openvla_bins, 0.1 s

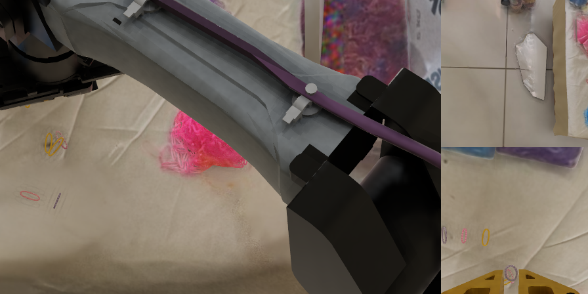R -138 -56 766, -15 22 97, 95 -23 20, 5. L -414 -95 471, -13 -24 96, 99 4 15, 93. Camera 790, 13 -25 -96

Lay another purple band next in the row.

126 132 131 128 129 128 0 128 128 128 128 128 128 255
